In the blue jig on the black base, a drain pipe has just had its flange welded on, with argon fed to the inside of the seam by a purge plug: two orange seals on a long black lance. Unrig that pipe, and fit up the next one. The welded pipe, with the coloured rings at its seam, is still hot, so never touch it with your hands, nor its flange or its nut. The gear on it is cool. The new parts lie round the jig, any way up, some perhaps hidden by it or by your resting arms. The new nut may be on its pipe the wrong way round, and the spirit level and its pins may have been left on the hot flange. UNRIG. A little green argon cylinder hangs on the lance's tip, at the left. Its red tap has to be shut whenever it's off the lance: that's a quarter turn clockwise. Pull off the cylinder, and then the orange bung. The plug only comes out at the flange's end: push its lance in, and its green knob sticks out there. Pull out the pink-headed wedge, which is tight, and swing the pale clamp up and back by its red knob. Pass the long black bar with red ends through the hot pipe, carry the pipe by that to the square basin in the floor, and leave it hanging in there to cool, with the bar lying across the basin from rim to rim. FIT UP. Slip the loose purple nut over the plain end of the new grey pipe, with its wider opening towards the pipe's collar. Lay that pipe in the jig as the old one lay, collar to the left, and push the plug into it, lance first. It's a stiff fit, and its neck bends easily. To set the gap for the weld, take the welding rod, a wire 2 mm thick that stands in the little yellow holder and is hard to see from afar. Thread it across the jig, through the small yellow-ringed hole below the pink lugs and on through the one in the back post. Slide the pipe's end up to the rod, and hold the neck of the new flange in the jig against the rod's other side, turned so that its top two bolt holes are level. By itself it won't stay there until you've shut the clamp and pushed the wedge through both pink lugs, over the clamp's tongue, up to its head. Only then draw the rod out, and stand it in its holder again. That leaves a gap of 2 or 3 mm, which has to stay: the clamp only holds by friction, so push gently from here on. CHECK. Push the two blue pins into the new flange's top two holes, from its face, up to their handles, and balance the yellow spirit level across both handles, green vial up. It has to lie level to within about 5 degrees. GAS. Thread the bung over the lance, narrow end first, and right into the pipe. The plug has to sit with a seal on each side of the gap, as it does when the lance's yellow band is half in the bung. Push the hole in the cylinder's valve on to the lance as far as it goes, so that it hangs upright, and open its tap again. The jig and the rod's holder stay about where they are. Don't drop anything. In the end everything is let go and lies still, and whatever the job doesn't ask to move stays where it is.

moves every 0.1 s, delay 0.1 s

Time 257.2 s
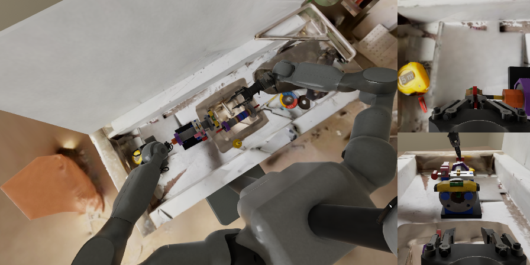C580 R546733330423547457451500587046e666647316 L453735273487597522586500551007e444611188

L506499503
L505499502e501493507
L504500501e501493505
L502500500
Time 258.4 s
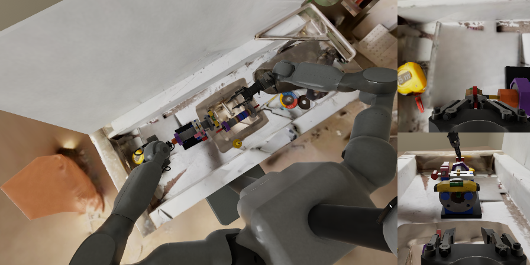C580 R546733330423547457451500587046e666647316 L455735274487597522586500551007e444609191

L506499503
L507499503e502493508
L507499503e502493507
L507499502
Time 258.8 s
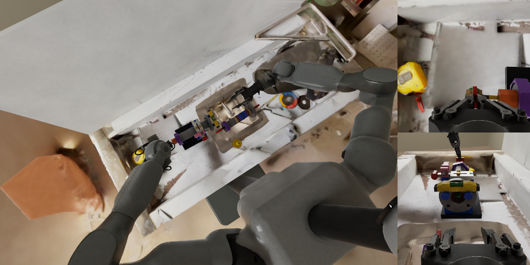C580 R546733330423547457451500587046e666647316 L455735274486597521586501551007e445608192

L505499502
L505499502
L505499502
L505499502
L505499502
L505500502
L504500502
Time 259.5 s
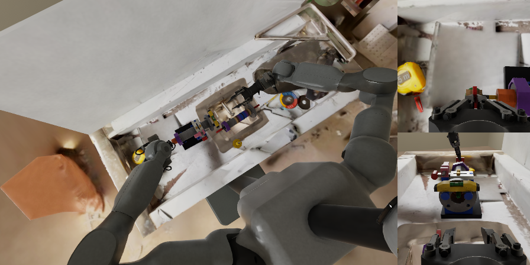C580 R546733330423547457451500587046e666647316 L456735275487597521586501551007e445607193

L503500501
L503500501
L503500501
L503500501
L502500501
L502500501
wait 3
L501500500500494500506
L500500500500488500500
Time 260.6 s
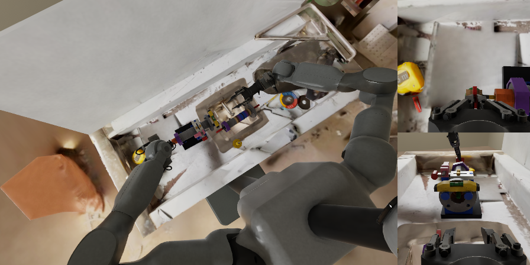C580 R546733330423547457451500587046e666647316 L457735275487597522585500552007e445607193

L500500500500484501500
L500500500500482501500
L499500499500482501500
L499500499500482500500e497513501
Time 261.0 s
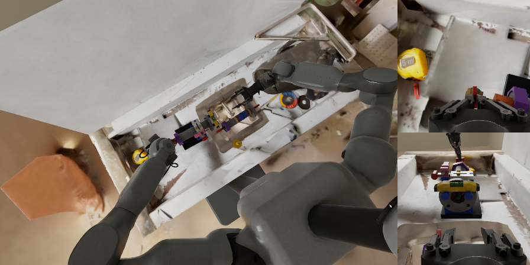C580 R546733330423547457451500587046e666647316 L457735275482597519572500569007e445608195

L499500499499481500500e497518499
L499500500499480500500
L498500500500481500500
L498500500500482501500e498518500
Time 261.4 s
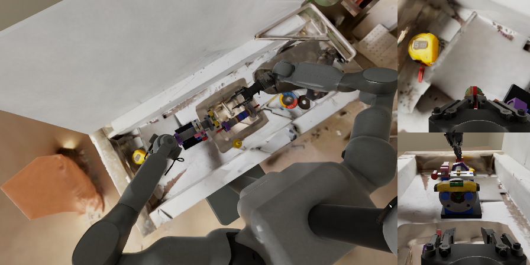C580 R546733330423547457451500587046e666647316 L457735275478597513550500587007e444613196

L496500499499481501500e497523499
L496501499499480500500
L495501499499481500500
L496500499500483501500
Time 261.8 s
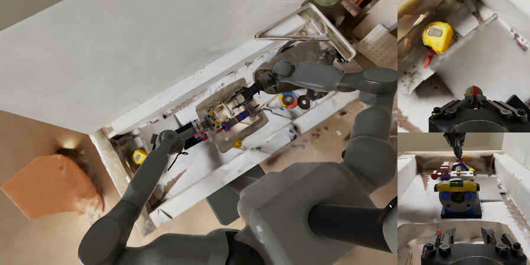C580 R546733330423547457451500587046e666647316 L458735275476597506522500598007e443621197

L496500498500483501500
L496500498499483500500e500523499
L495500498499482500500e501521500
L495501498499482501500
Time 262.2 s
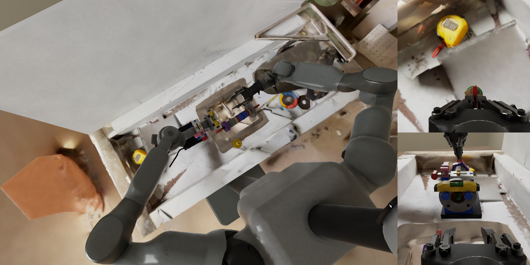C580 R546733330423547457451500587046e666647316 L458735275475597501501500600007e443629197

L496501498499482501500
L496500498499482500500
L496500498499482500500
L495500498499482501500
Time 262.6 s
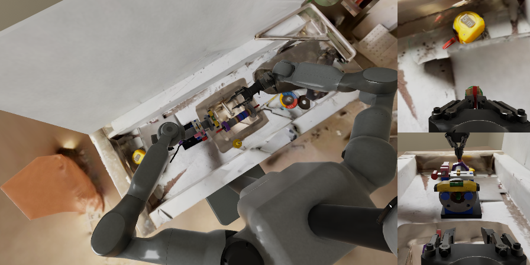C580 R546733330423547457451500587046e666647316 L458735275476597494476500597007e443634198

L495500498499484501500
L496500498499485500500
L496500498499490500522
L497502498499495499522
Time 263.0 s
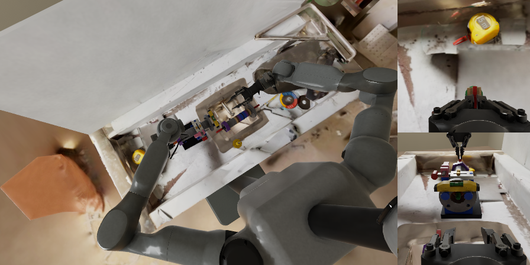C580 R546733330423547457451500587046e666647316 L458735275477597489455500590007e444640199

L496501497499498500516
L495501497499499501505
L496501497
L496501497
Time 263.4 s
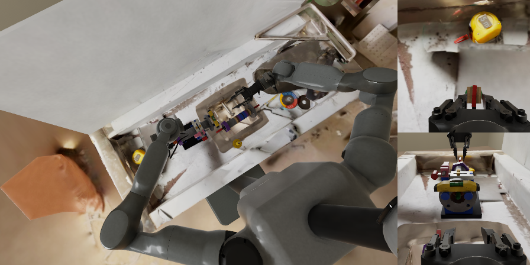C580 R546733330423547457451500587046e666647316 L458735275478597488453500588028e445644199

L496501496
L496501496
L496501496
L496501496
L496501497
L497501497
L497500498
L498500498
L498500498
L498500499
L498500499
L498500498
L498500499
L498500499
L498500499
L498500499
L498489499499501500500
L498478499500503500500
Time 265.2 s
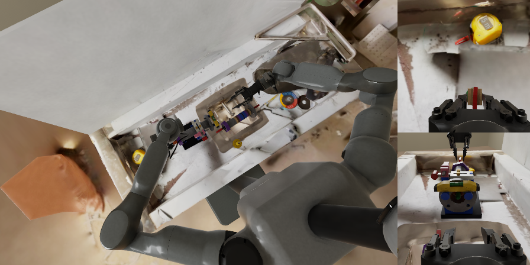C580 R546733330423547457451500587046e666647316 L457735275478597488452500588028e445644198

L498476501501507501500
L500482500500510501500
L502490500500518502500
L501494500501524503500
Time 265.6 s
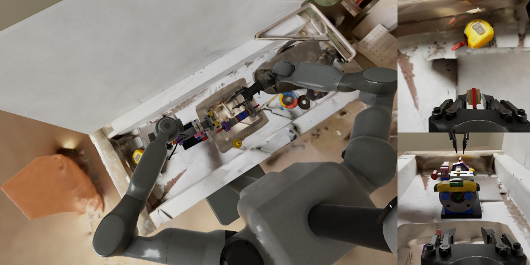C580 R546733330423547457451500587046e666647316 L457727275475596491464500593028e443636197

L503497500501531503500
L503496501502536504500e498483482
L503496500502537504500e498480479
L503495499501537505500
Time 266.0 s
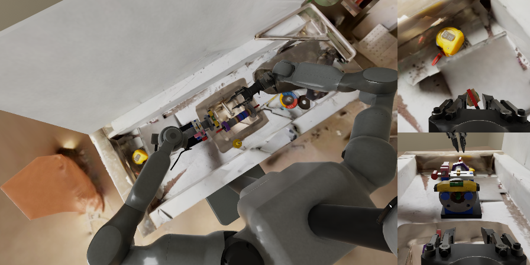C580 R546733330423547457451500587046e666647316 L457725276469595507511497599028e443632190

L503496499501537505500
L505496499501537504500
L504496499501537504500
L504496500501537504500
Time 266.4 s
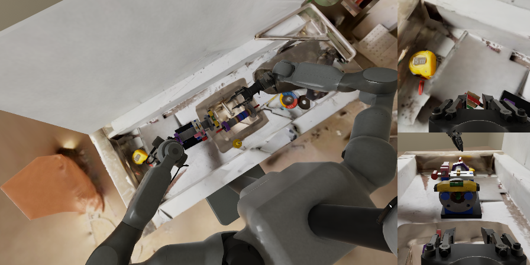C580 R546733330423547457451500587046e666647316 L458724277471592526562498578028e443628180

L508497502498536503500
L512497504496536503500
L510497506495528502509
L508499504495519502509e498484514
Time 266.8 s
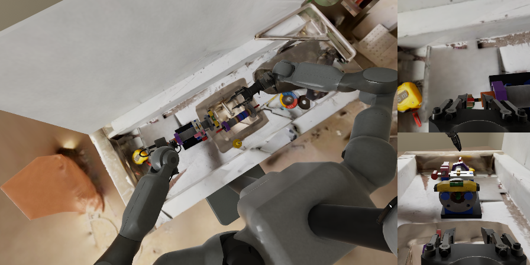C580 R546733330423547457451500587046e666647316 L462722278483592536592502539028e444627172

L508498507496517502506e498461527
L508499505494518502500
L504498504494518503507
L505499504494518503507
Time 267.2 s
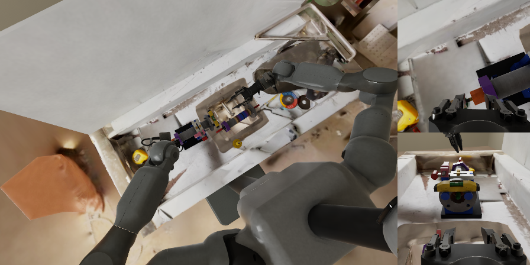C580 R546733330423547457451500587046e666647316 L467722280491594532599505511036e444615182

L506499504494517503505
L506499505494517503500
L511499508492525503507e519461546
L516498510490533503506
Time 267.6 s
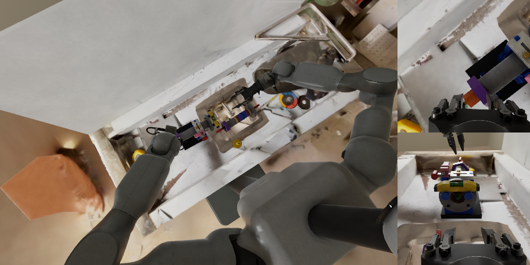C580 R546733330423547457451500587046e666647316 L472722283498597525597508478043e448598199

L516497512490535504510
L517498512490534504507e536469558
L517499513490532504510e544468559
L512497511491530505507
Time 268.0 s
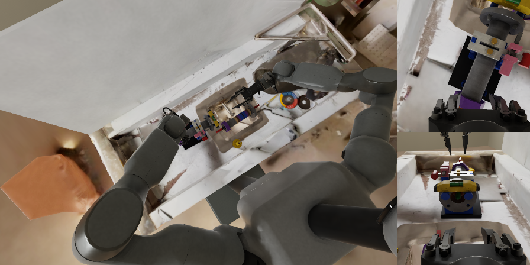C580 R546733330423547457451500587046e666647316 L482722287503599510573504432054e460586220

L508501509494522503506
L507504507495516502500e525494528
L503515503497509501500e516503524
L500523502499503501500
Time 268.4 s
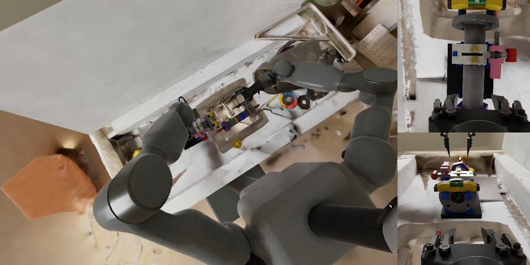C580 R546733330423547457451500587046e666647316 L486723291501600501549500413061e471581235

L498517498
L500506500
L499500502
hold
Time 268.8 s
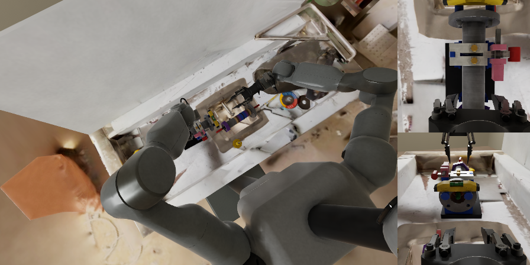C580 R546733330423547457451500587046e666647316 L486728290500600500548499412061e472584239

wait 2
L500511500
L500523500
L501529499
L500529499
